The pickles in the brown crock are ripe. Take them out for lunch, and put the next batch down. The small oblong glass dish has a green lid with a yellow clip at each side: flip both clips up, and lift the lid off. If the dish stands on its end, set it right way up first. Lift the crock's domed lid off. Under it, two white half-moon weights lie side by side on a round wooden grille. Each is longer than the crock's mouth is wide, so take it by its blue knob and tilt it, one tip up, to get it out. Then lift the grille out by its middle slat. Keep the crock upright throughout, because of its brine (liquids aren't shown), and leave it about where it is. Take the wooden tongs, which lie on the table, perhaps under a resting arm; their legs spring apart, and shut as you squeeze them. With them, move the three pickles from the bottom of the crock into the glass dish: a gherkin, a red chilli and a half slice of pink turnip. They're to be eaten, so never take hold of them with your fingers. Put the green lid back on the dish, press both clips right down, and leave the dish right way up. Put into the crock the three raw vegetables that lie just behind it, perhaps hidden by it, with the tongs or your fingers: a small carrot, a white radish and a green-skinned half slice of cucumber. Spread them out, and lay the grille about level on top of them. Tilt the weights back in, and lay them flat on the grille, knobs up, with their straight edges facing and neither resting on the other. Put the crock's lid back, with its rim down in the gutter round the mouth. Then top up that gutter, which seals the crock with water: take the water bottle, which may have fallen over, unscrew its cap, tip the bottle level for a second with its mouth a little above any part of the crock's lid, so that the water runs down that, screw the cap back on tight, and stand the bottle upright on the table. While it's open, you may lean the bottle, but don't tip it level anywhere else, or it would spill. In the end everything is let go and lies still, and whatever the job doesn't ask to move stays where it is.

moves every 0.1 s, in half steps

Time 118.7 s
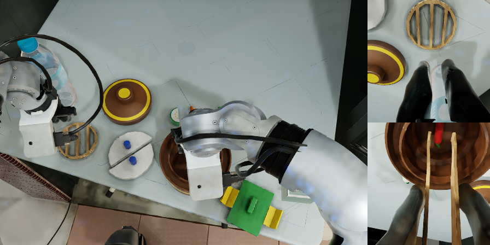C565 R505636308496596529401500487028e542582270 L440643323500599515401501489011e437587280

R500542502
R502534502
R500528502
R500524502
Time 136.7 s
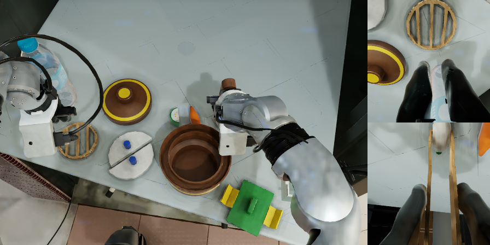C565 R521649336495582556400499493025e541598273 L440643323500599515401501489011e437587280

R498504496
R500504498
R498504496
R500504496
R498504498
hold
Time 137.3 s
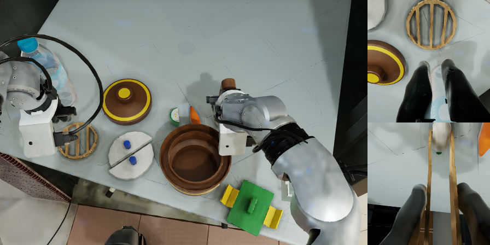C565 R520649336496582556400499494025e541598273 L440643323500599515401501489011e437587280

R502504498
hold
hold
R500470496
R499438492
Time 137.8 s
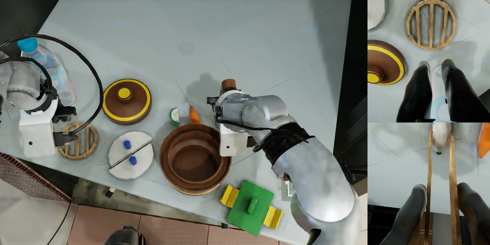C565 R521648335496584555400500493025e541596273 L440643323500599515401501489011e437587280

R488400485502504502490
R480378482504508504490
R471376473502510504490
R470378469502510504490
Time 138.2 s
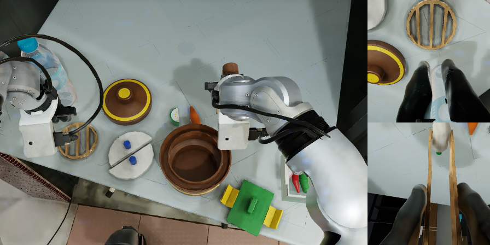C565 R519629332500583555400502498025e543588271 L440643323500599515401501489011e437587280

R464392454503516506490
R457406441503522506490
R450446429501524506490
R452474429501526506490
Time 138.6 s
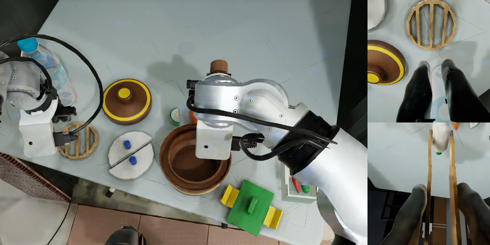C565 R513617323505583555400502507025e544582270 L440643323500599515401501489011e437587280

R458490436503524506490
R473490459503518506490
R478498468502514504490
R481502474504514504490e487474495
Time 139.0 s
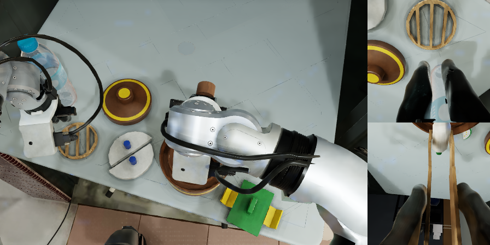C565 R507618313511583554402501519025e543582270 L440643323500599515401501489011e437587280

R479506474504512504490e485468496
R488508479502512502490
R490510483500510502490
R490502487502508504490
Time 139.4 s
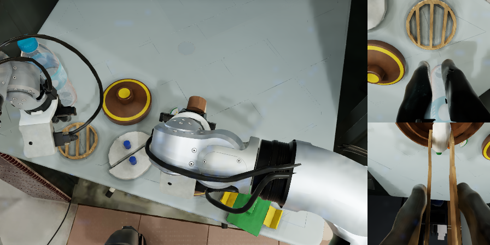C565 R505620309513583554403501523025e541578269 L440643323500599515401501489011e437587280

R493498489502508504490e487474493
R493498491502508504490e485468492
R493502491502508502490
R495506491500508502490
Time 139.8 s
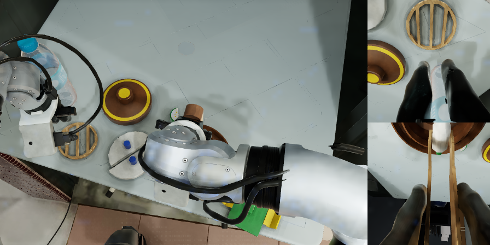C565 R503621306515584553403501526025e539575269 L440643323500599515401501489011e437587280

R496498498502506502490
R498492502504504504490e493486495
R498490504504504504490e495486494
R500492504
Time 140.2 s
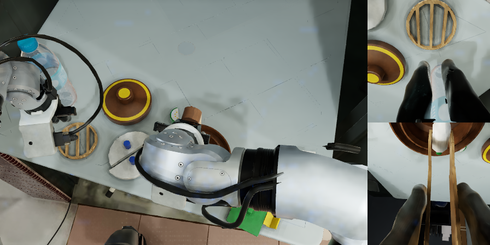C565 R503622306515583553404501527025e538574268 L440643323500599515401501489011e437587280

R500494504
R498492504
R498492504
R498494504
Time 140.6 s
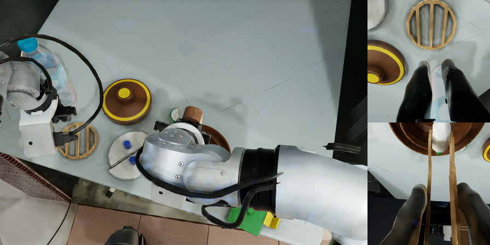C565 R503621306515583553404500528025e538574268 L440643323500599515401501489011e437587280

R498494502
hold
hold
hold
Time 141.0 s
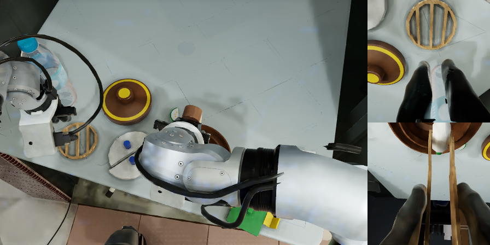C565 R503621306515583554404499528025e538574269 L440643323500599515401501489011e437587280

hold
R498528504
R497556506
R495578507
R493580505
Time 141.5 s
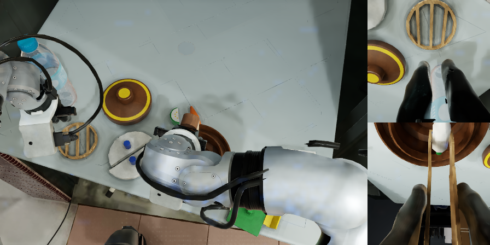C565 R502630307515584553404499529025e536578271 L440643323500599515401501489011e437587280

R494560505e478520515
R493550507e475518513
R491546507
R491546505
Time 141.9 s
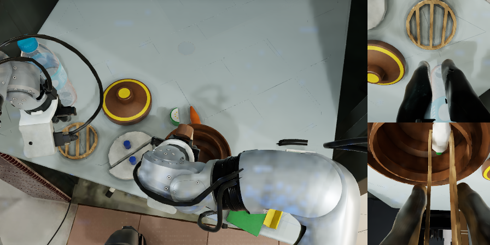C565 R500640308515583553404499529025e532582274 L440643323500599515401501489011e437587280

R493534505
R496528504
R498524502
R500522500
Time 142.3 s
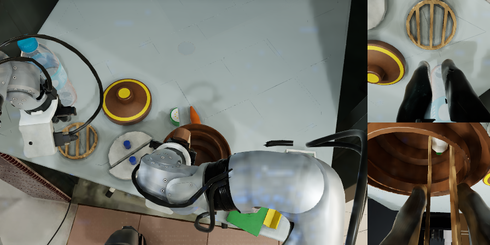C565 R499644308515583553404499529025e530586275 L440643323500599515401501489011e437587280

R502520500
R500520500
R500518500
R500516498
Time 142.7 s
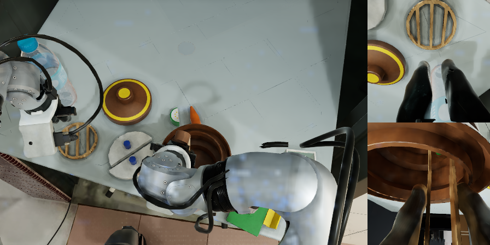C565 R499647308515583554404499529025e529587275 L440643323500599515401501489011e437587280

R500512498
R500510498
R500510496
R499510494
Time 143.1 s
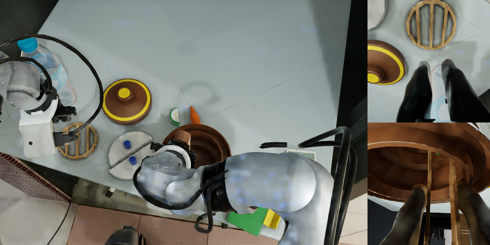C565 R499647309515583554404498530025e529588275 L440643323500599515401501489011e437587280

R499510494
R502510496498498498514
R502510496
R502508496
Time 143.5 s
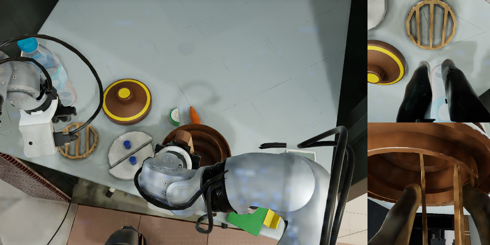C565 R500648309516583554405499530037e529588275 L440643323500599515401501489011e437587280

R496502498500496500489
R496502498500496500489
R498502498500498498493
hold
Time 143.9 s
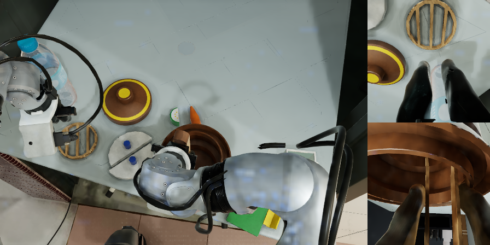C565 R499648309515583554404499528029e529588276 L440643323500599515401501489011e437587280

hold
hold
hold
R502474498
R502450496
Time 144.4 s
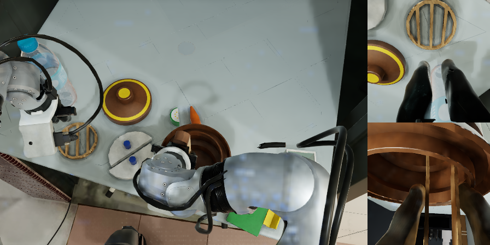C565 R499647308516583554404500528029e530587275 L440643323500599515401501489011e437587280

R511412493
R521392492
R517388492498496502500
R505394491496490502500
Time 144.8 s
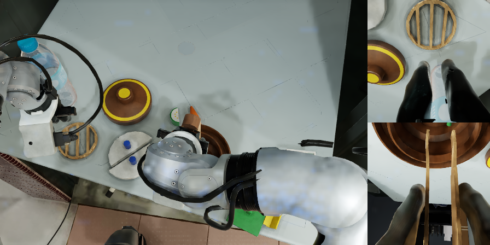C565 R503629308516583554404500527029e535577271 L440643323500599515401501489011e437587280

R487434524496480502500
R478468555498472504500
R480488553500478504500
R483488560502484502500
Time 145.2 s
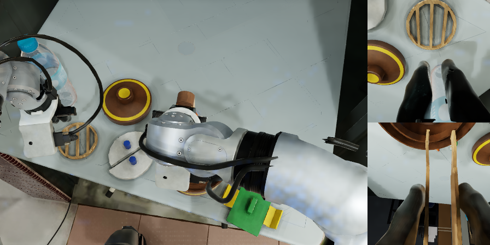C565 R500624313508584554401500515029e536574269 L440643323500599515401501489011e437587280

R480490571502486502500
R479490583502486502500
R487502582502486504500
R489516578502486504500
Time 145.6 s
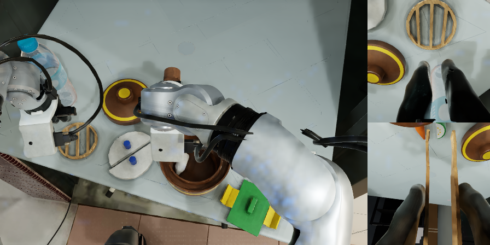C565 R494626326500585553400500501029e527579273 L440643323500599515401501489011e437587280

R494522569502488502500
R503522548504492502500
R514522531506496501500
R512522517
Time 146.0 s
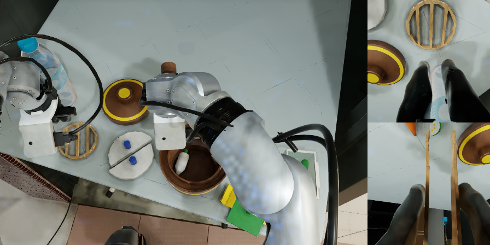C565 R493633332496585552400499494029e522584275 L440643323500599515401501489011e437587280

R508518513506498499500
R505512511
R505508509
R503508510504500500500
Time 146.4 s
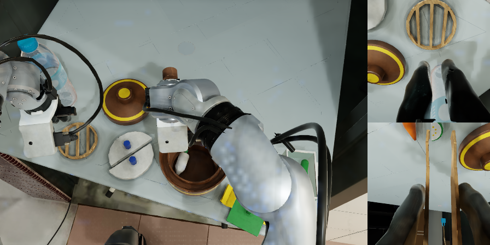C565 R493637332495585552400499492029e522586276 L440643323500599515401501489011e437587280

R503506510504498502500
R505506511
R507504511
R507498511
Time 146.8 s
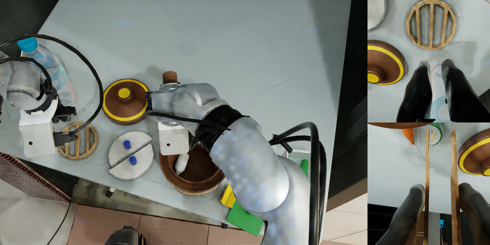C565 R493640332494585552400499490029e522588276 L440643323500599515401501489011e437587280

R505492509
R505490509
R505490509
R505490509
R505490509
R503490508
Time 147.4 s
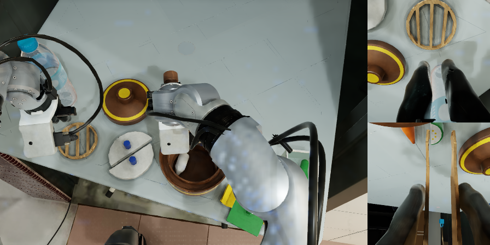C565 R494640333494585553400499491029e522588276 L440643323500599515401501489011e437587280

R503492506
R502494504
R502496502
hold
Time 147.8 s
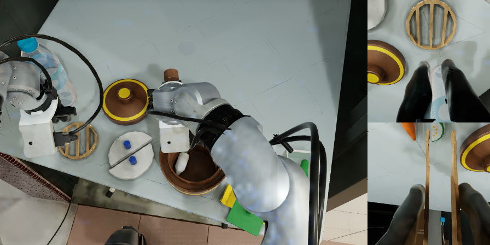C565 R494639334494584554400498491028e522588276 L440643323500599515401501489011e437587280

hold
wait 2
R499514512502496500500
R500526520502494500500
R505530526504494498500
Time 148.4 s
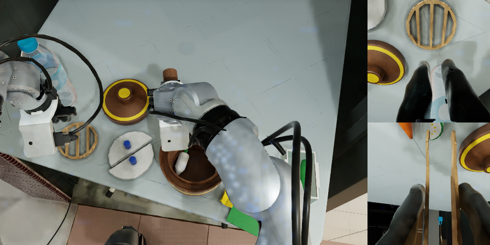C565 R493641335492584554401498489028e521589276 L440643323500599515401501489011e437587280

R508530515
R509528507
R506526501
R500522502
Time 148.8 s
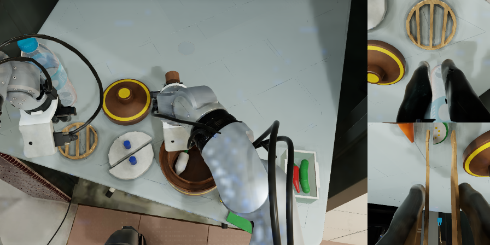C565 R494645337492583555401499488028e519593276 L440643323500599515401501489011e437587280

R500520500
R502520500
R502520500
R504518500
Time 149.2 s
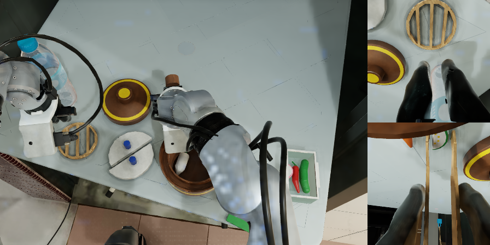C565 R494648337492583555401499488028e518595276 L440643323500599515401501489011e437587280

R502512500500500498472
R502508500500500498472
R502506500500500498476
R500506498498500500476
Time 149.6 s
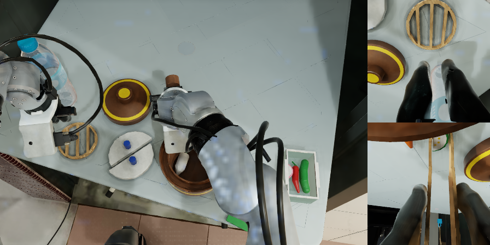C565 R494648337492583556401499488025e518595276 L440643323500599515401501489011e437587280

R502506498498500500476
R502506498
R500506496
R500506496
R500506496
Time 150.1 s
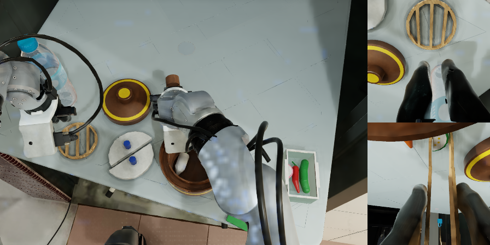C565 R494649337492583556401499488025e518595276 L440643323500599515401501489011e437587280

R500506498
R500506498
R502504498
R500504496
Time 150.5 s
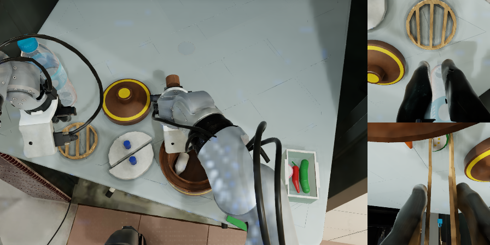C565 R494649338492583556401499488025e518596276 L440643323500599515401501489011e437587280

R500504496
hold
hold
R502470496
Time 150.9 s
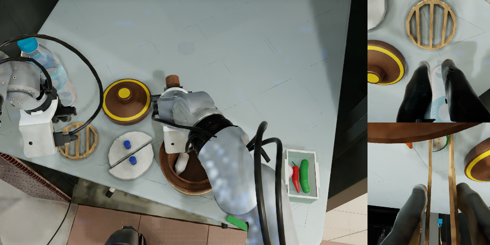C565 R494649337492583556401499488025e518596276 L440643323500599515401501489011e437587280

R501438494500502500490
R502402486502506502490
R500382482504510504490
R501380470502512504490
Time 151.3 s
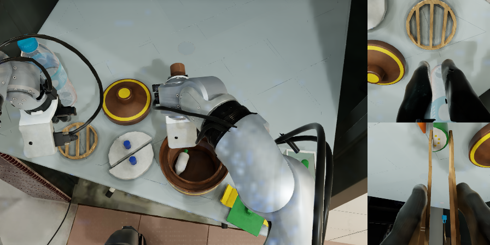C565 R497634334497583555400502492025e524585275 L440643323500599515401501489011e437587280

R498382464500512504490
R506394451501518506490
R513406438501522506490
R516444426503526506490
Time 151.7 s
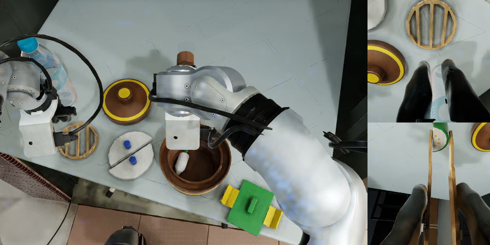C565 R501617326503583555400502504025e531575271 L440643323500599515401501489011e437587280

R511476422503526506490
R512494430502526504490e540490481
R503492455504518504490e523494489
R500494468505514506490
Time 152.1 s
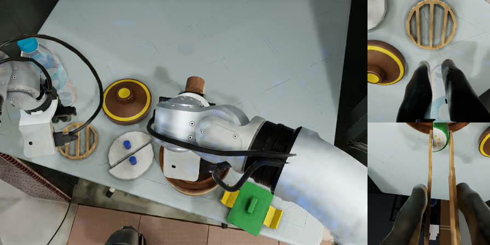C565 R504618314511584554401502516025e538572267 L440643323500599515401501489011e437587280

R503500473505512506490
R505500475505514506490
R504500479505512506490
R504500483504510504490
